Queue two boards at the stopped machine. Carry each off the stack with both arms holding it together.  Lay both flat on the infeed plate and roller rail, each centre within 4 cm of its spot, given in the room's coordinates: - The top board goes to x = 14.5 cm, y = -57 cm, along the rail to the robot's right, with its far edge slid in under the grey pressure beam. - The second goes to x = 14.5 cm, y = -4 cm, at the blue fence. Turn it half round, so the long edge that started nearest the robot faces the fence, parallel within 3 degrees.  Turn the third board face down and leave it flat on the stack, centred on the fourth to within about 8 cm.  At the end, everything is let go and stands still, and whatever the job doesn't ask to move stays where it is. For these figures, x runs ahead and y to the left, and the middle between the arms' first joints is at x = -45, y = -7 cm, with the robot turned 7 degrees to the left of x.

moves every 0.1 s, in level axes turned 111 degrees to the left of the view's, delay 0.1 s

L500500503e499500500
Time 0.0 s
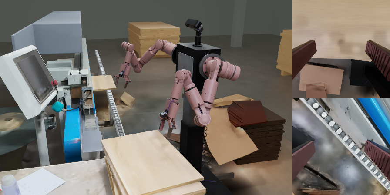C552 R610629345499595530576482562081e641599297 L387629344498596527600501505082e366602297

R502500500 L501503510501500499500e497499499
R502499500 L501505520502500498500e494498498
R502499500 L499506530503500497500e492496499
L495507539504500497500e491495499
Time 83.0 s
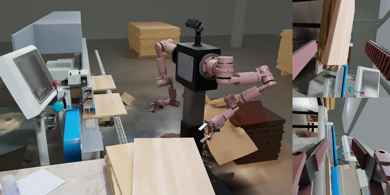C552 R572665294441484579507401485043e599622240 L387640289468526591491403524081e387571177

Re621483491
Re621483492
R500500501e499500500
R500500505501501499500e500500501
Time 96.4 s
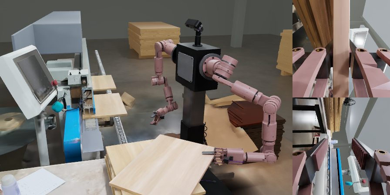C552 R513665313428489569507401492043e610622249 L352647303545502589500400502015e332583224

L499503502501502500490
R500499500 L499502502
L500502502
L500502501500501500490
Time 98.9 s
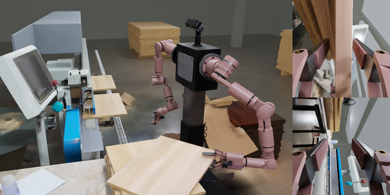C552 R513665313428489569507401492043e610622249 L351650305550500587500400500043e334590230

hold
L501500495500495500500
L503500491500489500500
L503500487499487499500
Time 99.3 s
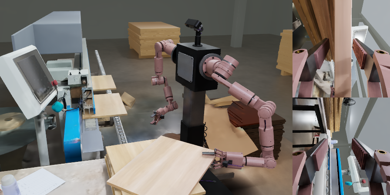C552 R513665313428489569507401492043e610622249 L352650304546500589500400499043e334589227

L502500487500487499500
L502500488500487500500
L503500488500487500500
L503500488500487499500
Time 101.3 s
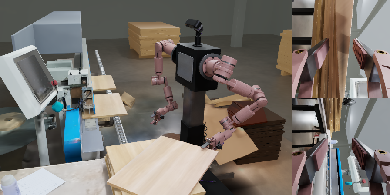C552 R513665313428489569507401492044e610622249 L364650298453500588501400500043e385597192

L510499510500490499500
L510499510501491500500
L505500506501495500500
L505500506500497499500e500508507
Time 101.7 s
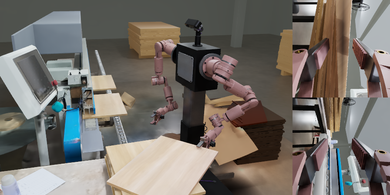C552 R513665313428489569507401492044e610622249 L368650302441500581500400499043e397602196

L508500508500497500500e500510510
L511499512501497500500
L509500511500496500500
L509500511500496499500
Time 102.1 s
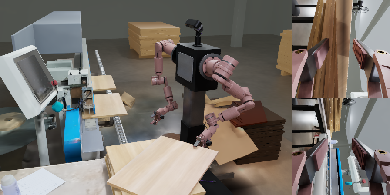C552 R513665313428489569507401492044e610622249 L371650306437500578500400500043e400606200

L506499507e497510511
L506499507500497500500e493512513
L509499511500497500500
L509499512501497500500
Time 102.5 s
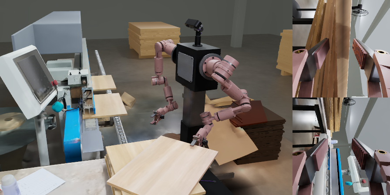C552 R513665313428489569507401492044e610622249 L374650309433500574500400500043e401610205

L509500511501497500500
L509500511500497500500e501512519
L506499508e493512517
L508499510501498500500
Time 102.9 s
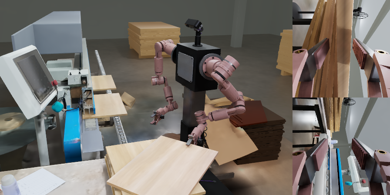C552 R513665313428489569507401492044e610622249 L378650313430500571500400500043e405614211

L509500510501497500500
L510499511500497499500
L509499511500496500500e501511522
L509500511500496500500e498513527
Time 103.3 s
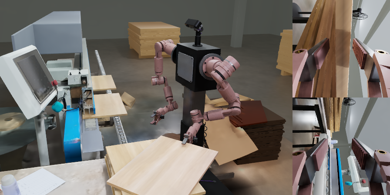C552 R513665313428489569507401492044e610622249 L382650317427500568500400500043e407616217

L508499511
L503499504501500500460
L500499501500500500460
L500500500500500500468
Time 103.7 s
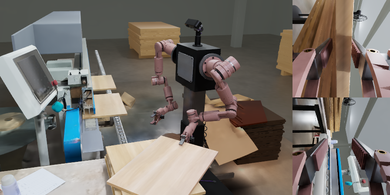C552 R513665313428489569507401492044e610622249 L384649320425500566500400500023e407619223

L499501500500500500486
L500500500500500500486
L500500500500500500485
L499495498500502499490
L498490495500503500490
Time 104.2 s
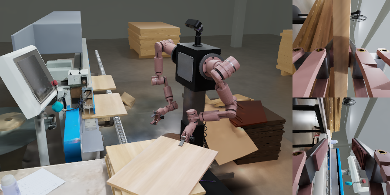C552 R513665313428489569507401492044e610622249 L384649320425500567500400500015e406619223

L498488493500504500490e477499490
L498487494500505500490e474499491
L499492497500503500490
L497497493500505500490
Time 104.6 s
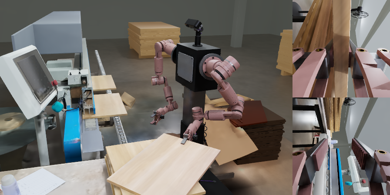C552 R513665313428490569507401492044e610622249 L383646317429502571499400501015e399618218

L495499490501509500490
L495499489501508500490
L494499489500508500490
L493499489500510500490
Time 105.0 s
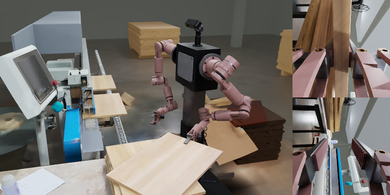C552 R513665313428490569507401492044e610622249 L381646313437501578499400501016e389615212

L494499491500508500490
L494499492500509500490
L492499491501511500490
L493499492500508500490
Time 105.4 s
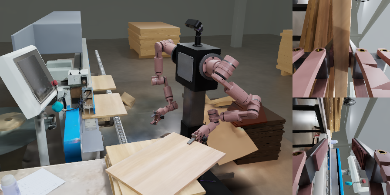C552 R513665313428490569507401492044e610622249 L379646309449502586499400502015e377610207

L493499493500508500490
L491499492501510500490
L494499494500507500490
L493499495500508500490
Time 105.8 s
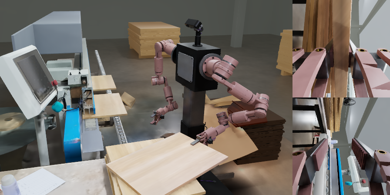C552 R513665313428490569507401492044e610622249 L376646306460502592499400502015e365604206

L490498494501511500490
L493499495500508500490
L493499496500508500490
L490498495501511500490
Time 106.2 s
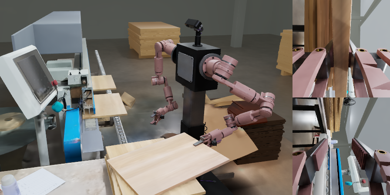C552 R513665313428490569507401492044e610622249 L373646304472502596500400502015e354598207

L488499496500513500490
L488499497500513500490
L488498498501513500490
L488498499500514500490
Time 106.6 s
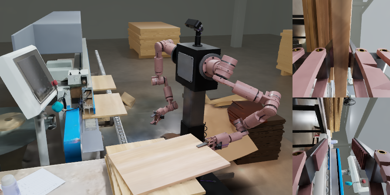C552 R513665313428490569507401492044e610622249 L368646302490502599500400502015e342590212

L488499500500513500490
L489498501501513500490
L489498503501513500490
L489498504500513500490
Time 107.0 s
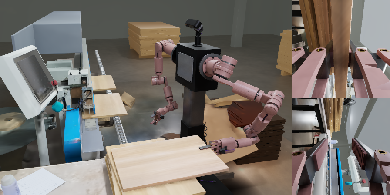C552 R513665313428490569507401492044e610622249 L363646301510502600500400502015e333584220

L489499505500513500490
L490499506500513500490
L494498504501507500490
L495498504501506500490
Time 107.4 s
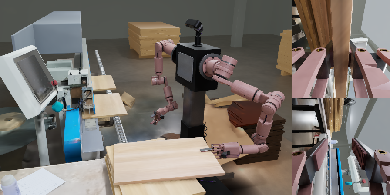C552 R513665313428490569507401492044e610622249 L358646303527502596500400502015e328581229

L494499506500509500490
L495498506500508500490
L496498506501507500490
L495499506501507500490
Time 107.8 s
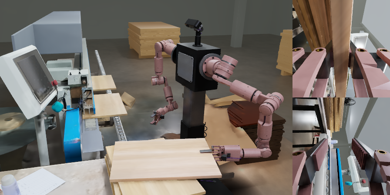C552 R513665313428490569507401492044e610622249 L356646305537502593500400502015e326580234

L496499506501507500490
L497498505501506500490
L498500504501504500490
L499502503
